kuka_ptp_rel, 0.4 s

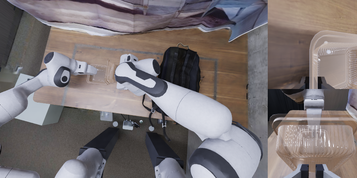R joints -8 42 44 -110 45 158 -63, 551 146 141, -1 74 -68, 100 1 0, 10. L joints 72 64 -56 -114 40 137 41, 557 346 27, 0 -44 -90, -1 -90 44, 2. Camera 356 18 883, 15 2 -99, 12 -99 0

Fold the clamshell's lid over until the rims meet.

R: PTP_REL {A1 5.26, A2 -0.86, A3 -3.17, A4 2.47, A5 -3.05, A6 -0.42, A7 6.15}
R: GRIP(10.0)
L: PTP_REL {A1 -0.02, A2 -0.14, A3 0.03, A4 -0.03, A5 -0.04, A6 0.04, A7 0.02}
L: GRIP(0.0)
